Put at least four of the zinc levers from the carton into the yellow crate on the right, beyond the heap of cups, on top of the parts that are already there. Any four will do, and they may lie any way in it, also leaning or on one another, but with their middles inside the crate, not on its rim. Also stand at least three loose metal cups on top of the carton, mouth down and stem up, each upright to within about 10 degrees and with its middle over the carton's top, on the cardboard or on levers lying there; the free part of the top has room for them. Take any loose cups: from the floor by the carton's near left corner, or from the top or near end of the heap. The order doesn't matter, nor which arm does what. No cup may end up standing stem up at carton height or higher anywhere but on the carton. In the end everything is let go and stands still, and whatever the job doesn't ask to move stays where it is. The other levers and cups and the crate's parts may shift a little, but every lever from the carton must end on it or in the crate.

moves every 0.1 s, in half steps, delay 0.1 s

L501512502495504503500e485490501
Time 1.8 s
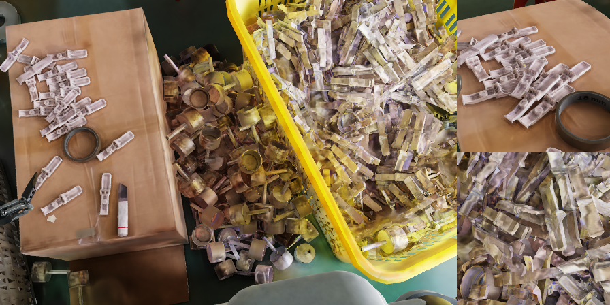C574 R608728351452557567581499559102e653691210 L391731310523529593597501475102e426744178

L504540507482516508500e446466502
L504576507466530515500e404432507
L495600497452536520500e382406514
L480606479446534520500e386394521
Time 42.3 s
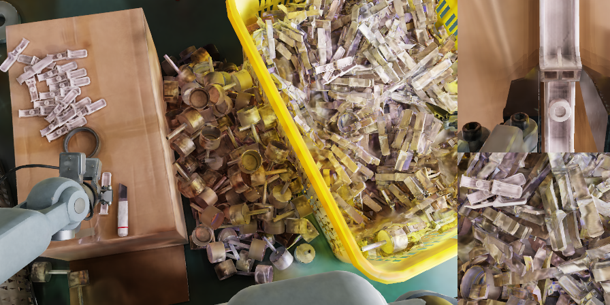C574 R608728351452557567581499559102e653691210 L426773301501596526600499499021e392634232

L509436506
L513422505
L517416508
L519420508
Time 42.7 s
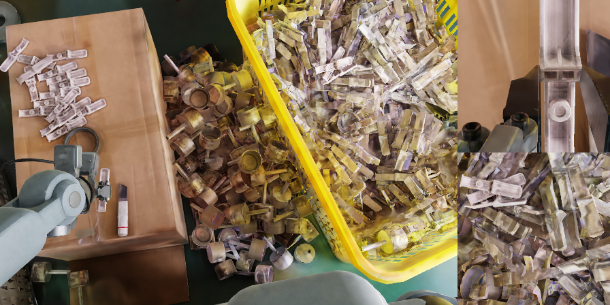C574 R608728351452557567581499559102e653691210 L428760301501597526600499499021e395628226

L514440509e536452488
L510460509e535458498
L504482501
L500496500
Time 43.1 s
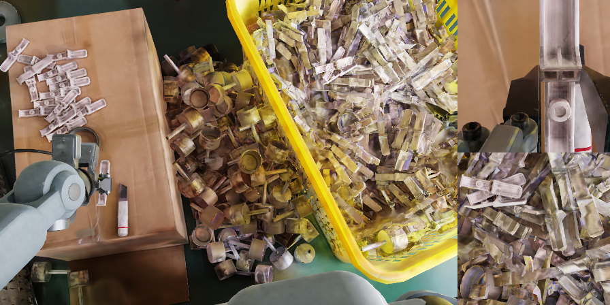C574 R608728351452557567581499559102e653691210 L431750303501596526600499499021e401619223

hold
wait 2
L498498510501500502490e506496510
L493492541506504508490e513490532
L488484588513512515490e521486558
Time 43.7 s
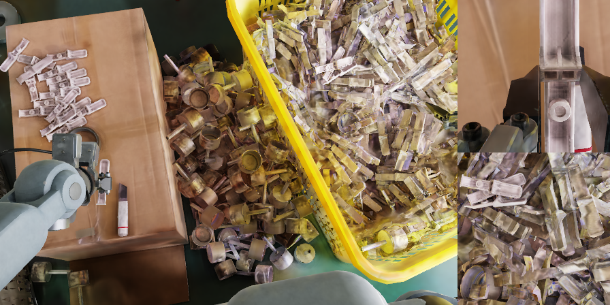C574 R608728351452557567581499559102e653691210 L430749304500596527600501498021e403618225

L500476631518520521490e531488587
L532474665524528520490e541496614
L581478691529536517490e551508633
L641490697529542509490e558528649
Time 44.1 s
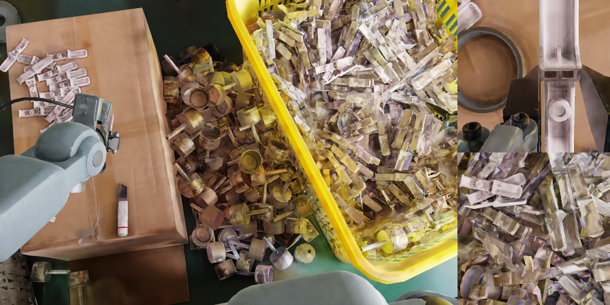C574 R608728351452557567581499559102e653691210 L433745333492590542597516483021e410617243

L706502691529548498490e566550657
L763512667529550488490e573574654
L804516632528550478490e575594645
L822516589522546468490e577608629
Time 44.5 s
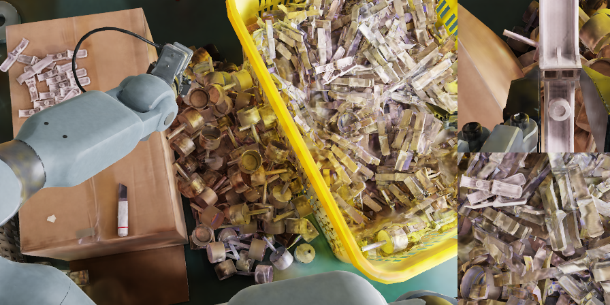C574 R608728351452557567581499559102e653691210 L476745370512579561587521455021e424628273

L812508551517538463490e576614608
L780494523513528462490e571610584
L731486504509520463490e560596561
L667482497505514470490e544576539
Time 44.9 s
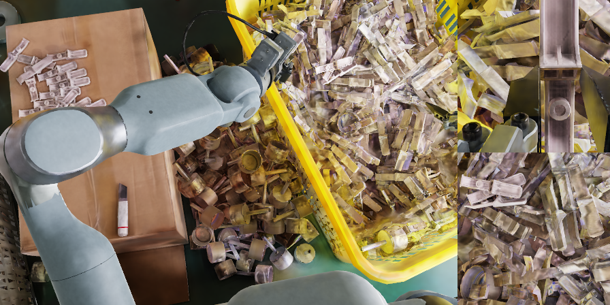C574 R608728351452557567581499559102e653691210 L536747380546564562576508436021e438648293

L595488499502508482490e526546520
L536492502502502492490e510520509
L507496504
hold
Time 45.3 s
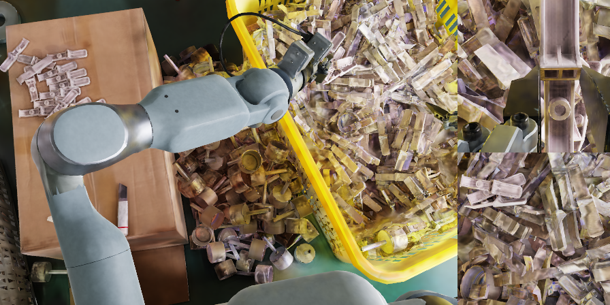C574 R608728351452557567581499559102e653691210 L553745379555558560573501432021e444657298

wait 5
L508514508
L517528516
L521546515e515558516
L521552517500498498490e511572515
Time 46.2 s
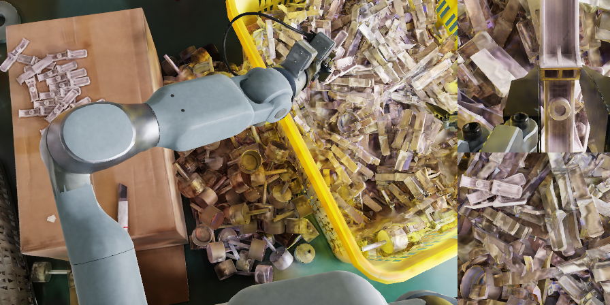C574 R608728351452557567581499559102e653691210 L556748382555557561573502432021e446660299

L516552510
L514546503
L507532504
L504524501e492544500
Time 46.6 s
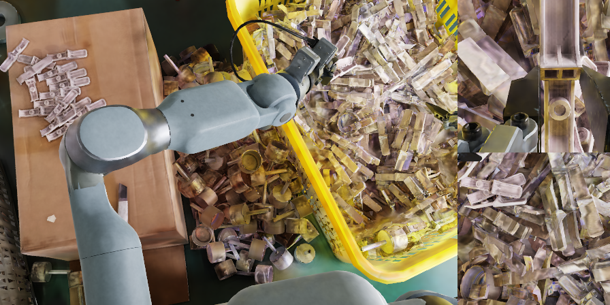C574 R608728351452557567581499559102e653691210 L559757384555556562574501433021e448671301

L502510500498502500516e488536499
L500506498496500499516
L500498500500500500513
hold
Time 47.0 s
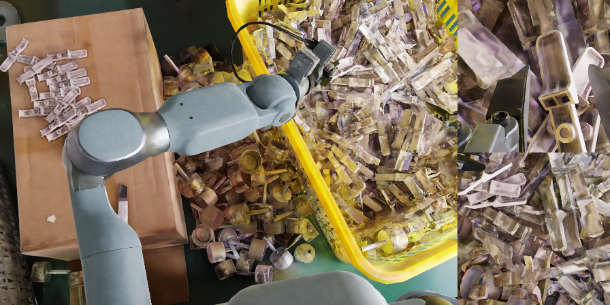C574 R608728351452557567581499559102e653691210 L559760384556557561574500432034e447675301

hold
hold
hold
L495478497
L489456495
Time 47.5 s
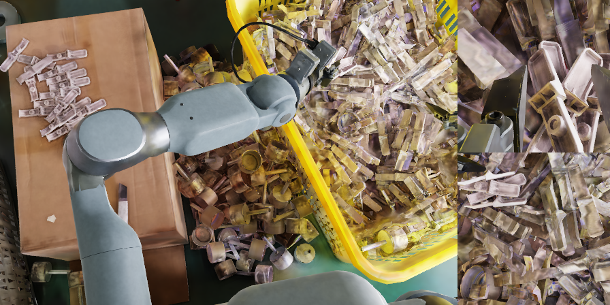C574 R608728351452557567581499559102e653691210 L559759383556557561574500432035e446675301

L480428489500500500540
L472418479500500500540e445472481
L476432480502500499540e451486482
L486454480500502498536
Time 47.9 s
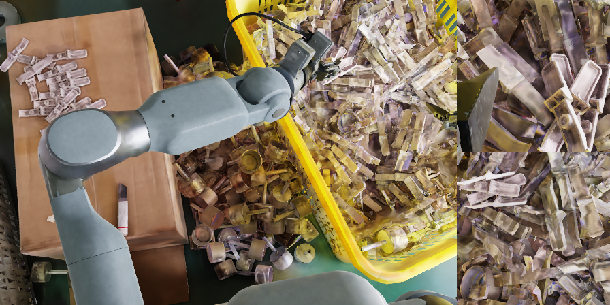C574 R608728351452557567581499559102e653691210 L554746382555557561574501433072e439669299

L497480487498502500524
L500490498500500500512
hold
hold
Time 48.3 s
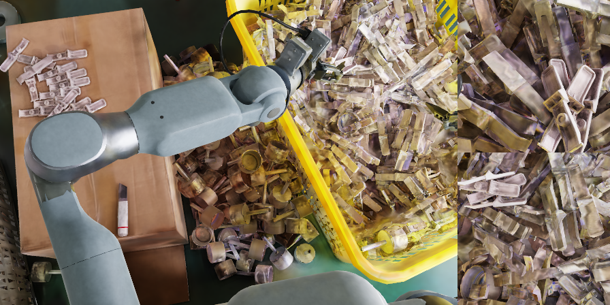C574 R608728351452557567581499559102e653691210 L552742380555557561574500433101e436667297

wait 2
L504496491500504502500e499492498
L509486471501516506500e499466496
L513474443501528513500e499432487
L502470418499536520500e499404477
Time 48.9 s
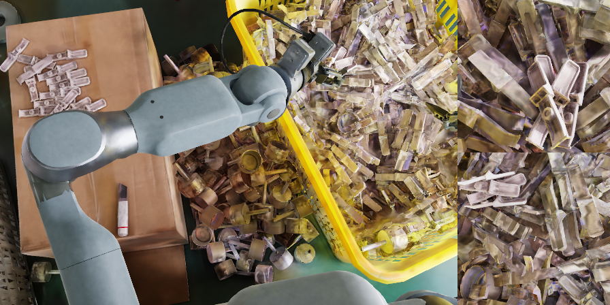C574 R608728351452557567581499559102e653691210 L554740375558559556568502427101e436662296

L489474395496544526500e500384465
L461480382493544531500e501372451
L430486375490540537500e503368435
L408488374485534540500e505372423
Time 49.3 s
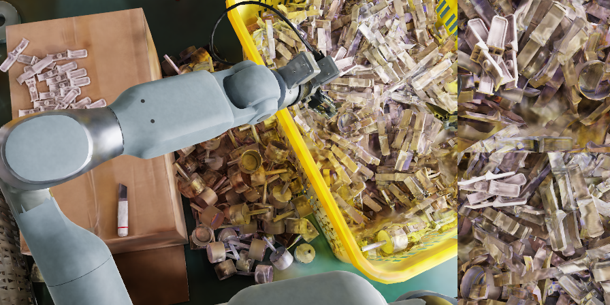C574 R608728351452557567581499559102e653691210 L549736353560573534541509409101e436640289

L392488379481526539500e507382415
L390486390482518533500e507398415
L400484409484510527500e506418421
L418486428487506522500e506442438
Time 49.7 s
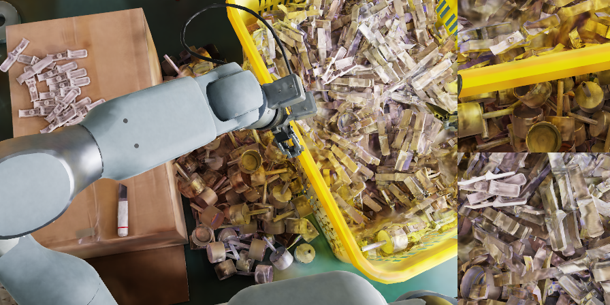C574 R608728351452557567581499559102e653691210 L529733329544589513523503403101e437618274

L450490458493502513500e503466460
L479496483497500505500e502486484
L495500495
hold
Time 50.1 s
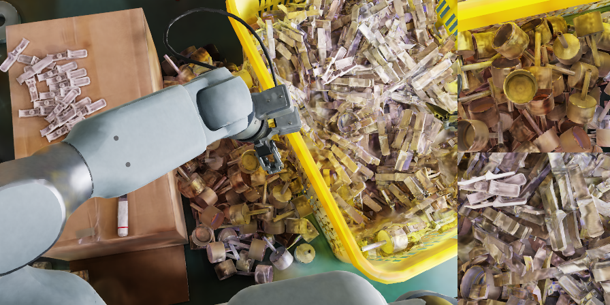C574 R608728351452557567581499559102e653691210 L520731321537593508521500402101e438611266

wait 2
L512508474e499498498
L530524415e496494491
L534538360e496490483
L518536367e495490485
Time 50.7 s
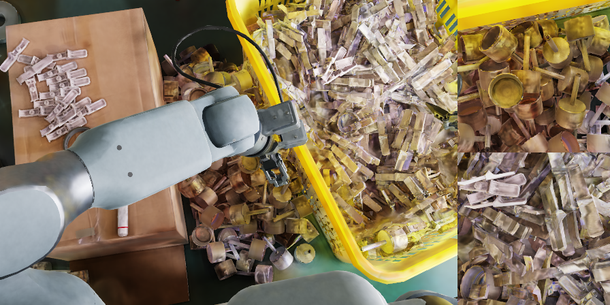C574 R608728351452557567581499559102e653691210 L524734312537592510523501403101e438610265

L504518431e496496491
L502504482
hold
hold
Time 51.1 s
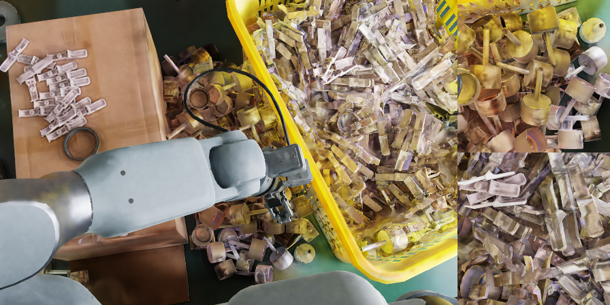C574 R608728351452557567581499559102e653691210 L525737299536593508521500402101e437609264

hold
L499506504e494506507
L491528512e486526525
L483560521e474554551
L474592523500500500500e463582572
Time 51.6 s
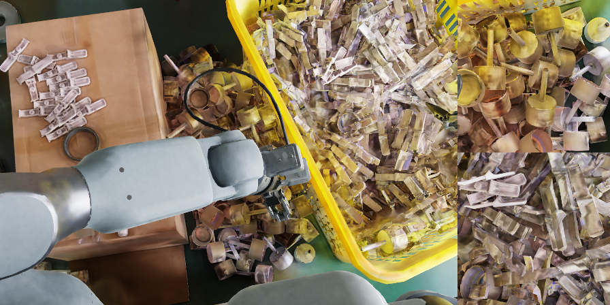C574 R608728351452557567581499559102e653691210 L524741301536593509521501402101e435614267

L469618518e457608578
L466638505496500499500e455626578
L465650492e456640568
L467652474496500499500e459644554
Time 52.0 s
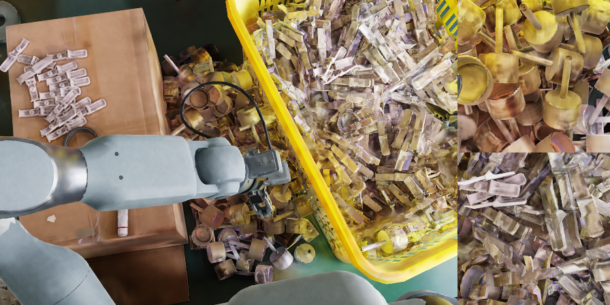C574 R608728351452557567581499559102e653691210 L517765306536593510519503402101e427634281

L470644460e462638539
L476624453494502501500e470622522
L482596455e479596512
L488560471e487560505
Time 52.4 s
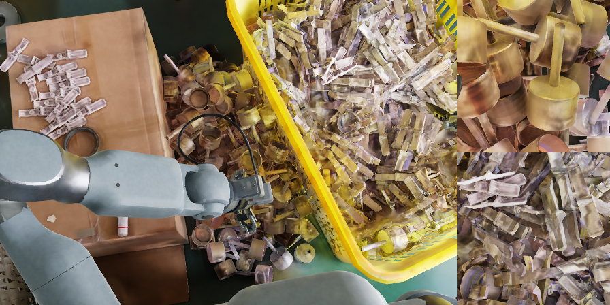C574 R608728351452557567581499559102e653691210 L512791300537593509518502402101e421659288

L495526485e496524501
L499508498
hold
hold
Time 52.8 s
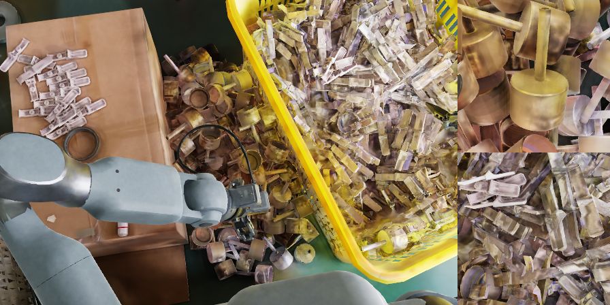C574 R608728351452557567581499559102e653691210 L511796297536593508518501402101e420665289

hold
L491518502499502506473
L485534503497504514473
L476552505497506522481e566496536
L474560506496508526500e581498541
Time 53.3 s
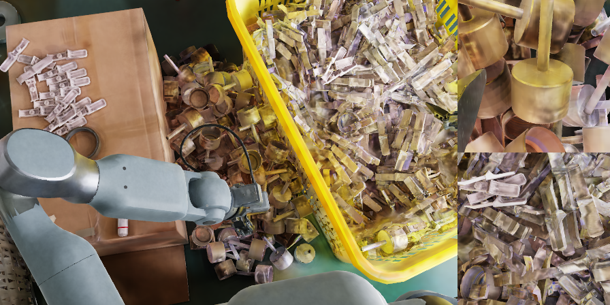C574 R608728351452557567581499559102e653691210 L509800297530595506516501401077e424666292

L468562513496508526500
L471564512495508523500
L482562506496506518500
L490558506498502510500
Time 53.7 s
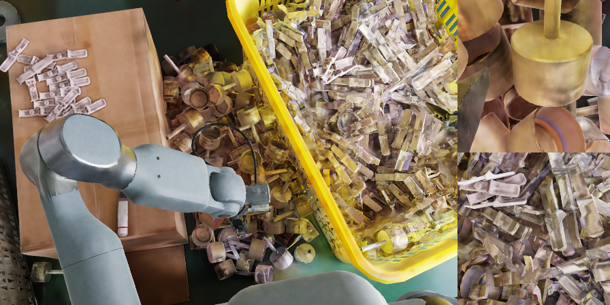C574 R608728351452557567581499559102e653691210 L504812299514599501510500400075e438669298

L495552503
L500548500e519536506
L502534499
L500524500
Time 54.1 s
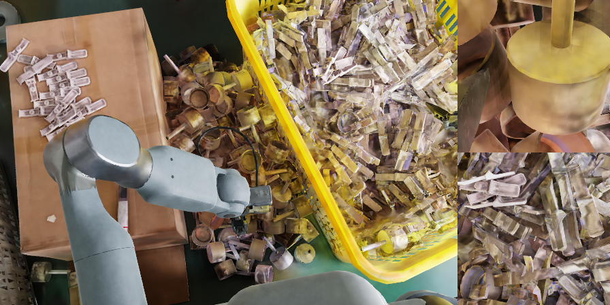C574 R608728351452557567581499559102e653691210 L504822299512599500509499400075e443676300

L498512510501500502460
L497504512504500501460
L499500506502500500460
L497500505502500500460
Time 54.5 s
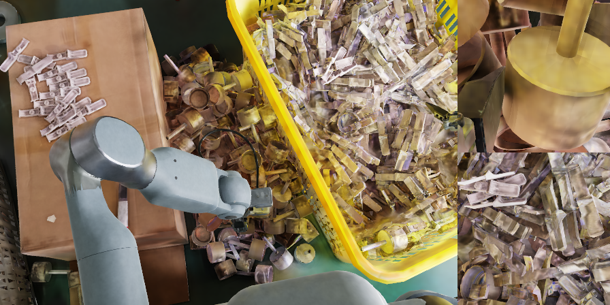C574 R608728351452557567581499559102e653691210 L504824299511599500509499400058e444678301

L497500505502500500460
L497500505500500500460
L497482505
L499466506
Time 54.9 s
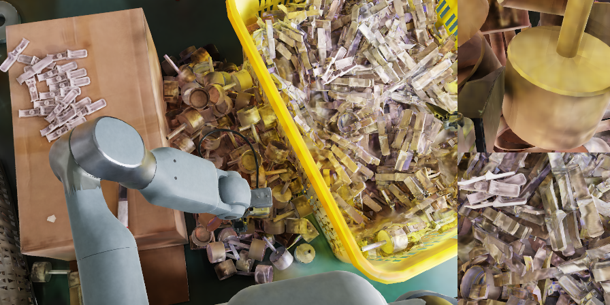C574 R608728351452557567581499559102e653691210 L504824299511599500509499400058e444676301

L501436504
L505416497
L506398493501502496490
L506390493499502494490
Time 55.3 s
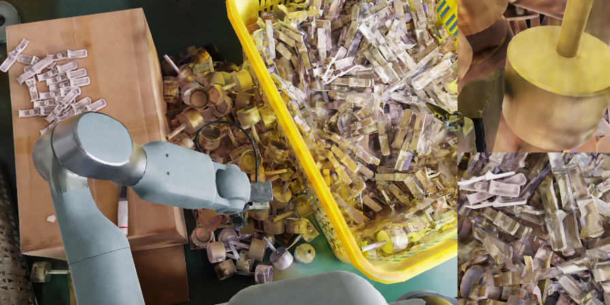C574 R608728351452557567581499559102e653691210 L503811300511599501510500400058e440666299

L506394493499502487490
L507400496501502480490e461408456
L504426493500500482490e474426463
L497452493500500490490
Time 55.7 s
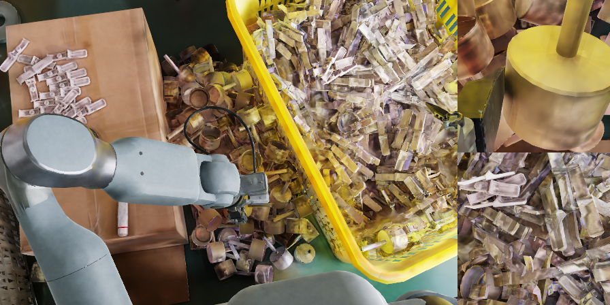C574 R608728351452557567581499559102e653691210 L504791301521598502509500400058e432651292

L498480491
L502492492
L502498492
L502498492
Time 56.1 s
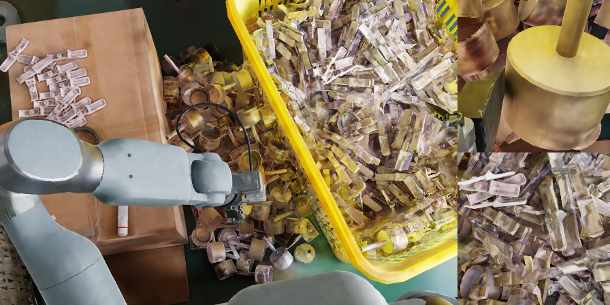C574 R608728351452557567581499559102e653691210 L504787300524597502509500400058e430646289

L501498494
L501498494
L501500496
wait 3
L510498510501498494490e492506498
L535490545507488479490e471522493
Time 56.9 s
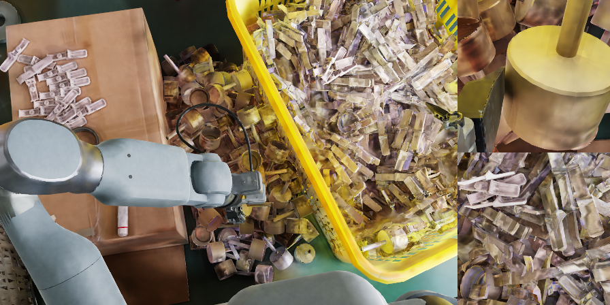C574 R608728351452557567581499559102e653691210 L504787300525597502509499400058e428647289

L558476597517472463490e442546485
L556456650528456451490e418568473
L524438690534440442490e402582455
L460426719536428441490e395590437
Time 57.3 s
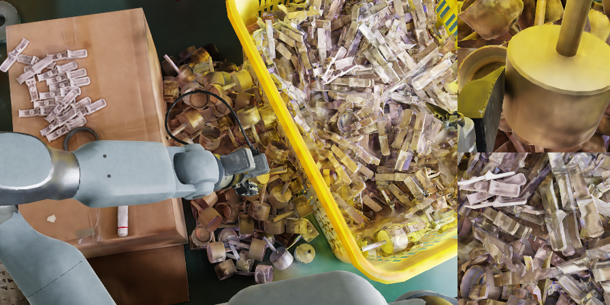C574 R608728351452557567581499559102e653691210 L514780323549583525534508406057e416656284

L380422729539416445490e397592421
L299426714539408454490e405586406
L240442668535410463490e419574399
L210458618531414472490e433560400
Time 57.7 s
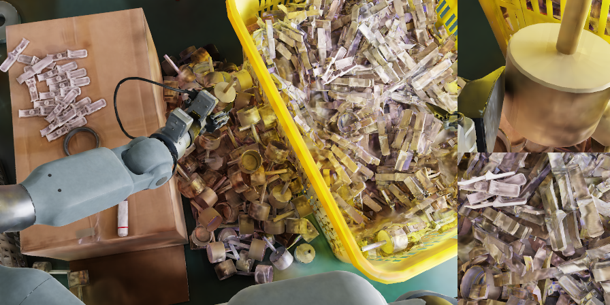C574 R608728351452557567581499559102e653691210 L487765366544549575584508446057e397673268

L218472566527424482490e449546410
L272482526519442488490e465530428
L361492505512466494490e481516457
L447496500505486497490e493508484
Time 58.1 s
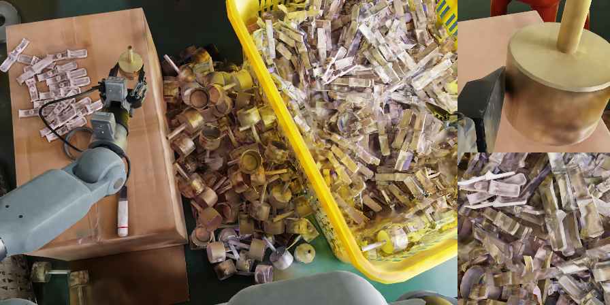C574 R608728351452557567581499559102e653691210 L437759378507530595600502492057e387681251

L492498500
hold
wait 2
L500514502
L500530502
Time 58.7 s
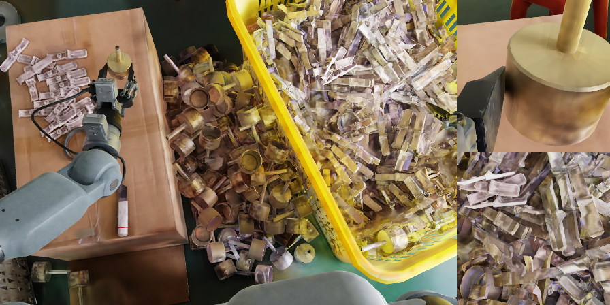C574 R608728351452557567581499559102e653691210 L433759378504529596600501496057e386682250

L500544502
L498550500
L500542500
L498534500
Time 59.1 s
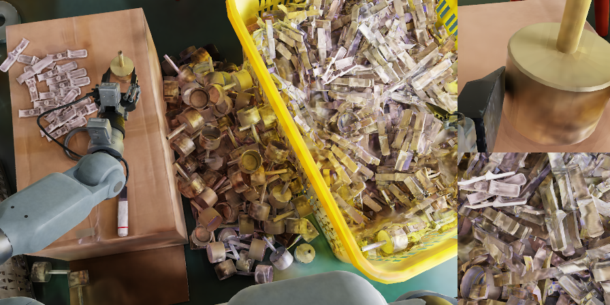C574 R608728351452557567581499559102e653691210 L433767378503529596600500496057e388685253

L500520500
L500514500
L500514498500502502524
L501512496498502501524
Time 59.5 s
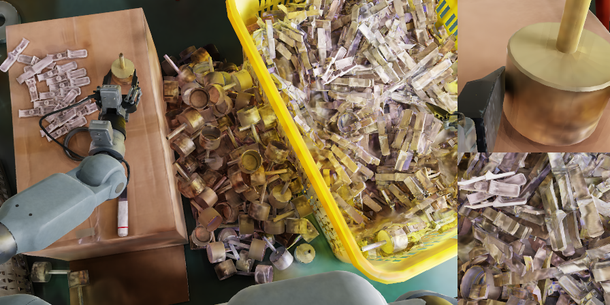C574 R608728351452557567581499559102e653691210 L433769379504528596600501496058e388687254

L499510496498500501521
L500504498500500500506
hold
L500506498
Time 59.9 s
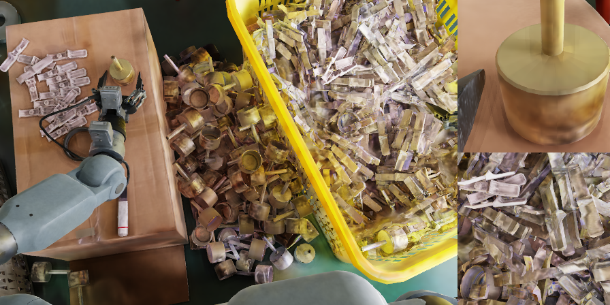C574 R608728351452557567581499559102e653691210 L433770378504528596600501496080e388687254

hold
L499492487
L500482475
L498460465
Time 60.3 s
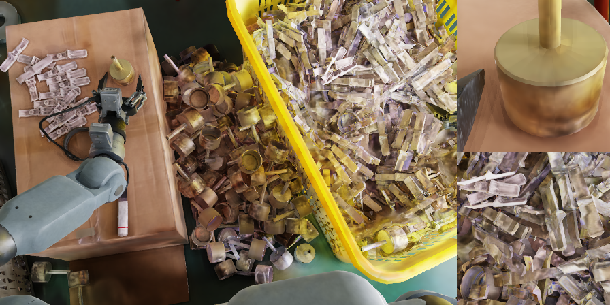C574 R608728351452557567581499559102e653691210 L433770376504529596600501496080e388686252

L501444461
L503426462
L506418464
L505414468
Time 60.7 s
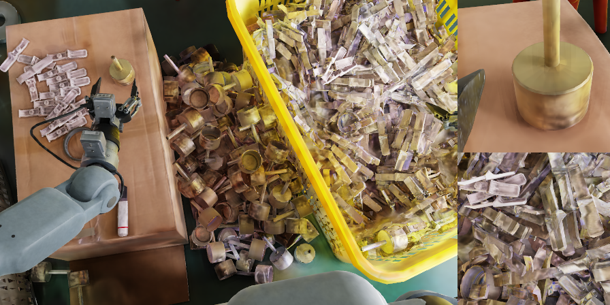C574 R608728351452557567581499559102e653691210 L432759369504529596600501496080e383681242

L504414472
L504432481
L505452489
L503478495
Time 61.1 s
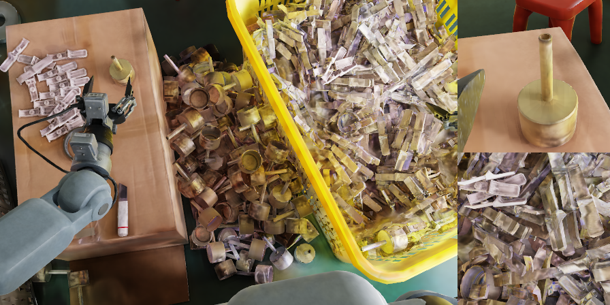C574 R608728351452557567581499559102e653691210 L433745363504529596600501496080e381677232

L500490500
L498496500
L498496500
L498496501
L500496502
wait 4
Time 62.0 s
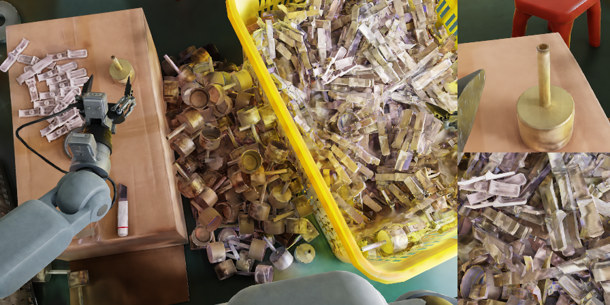C574 R608728351452557567581499559102e653691210 L433744363504528596600501496080e381677232

L516512500496504501500e502500509
L560544497485512505500e508506537
L621586491472522508500e518514574
L675622473461532509500e531526606
L714644443455542510500e546540621
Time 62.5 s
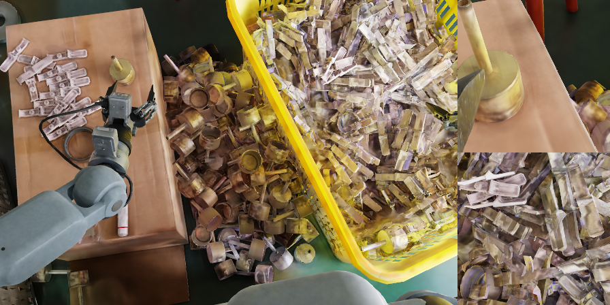C574 R608728351452557567581499559102e653691210 L449756361513543589599504484080e384679241

L737650407450548511500e563556627
L745640374450552513500e576568624
L738616350455554510500e589576611
L716588338461552508500e591576593
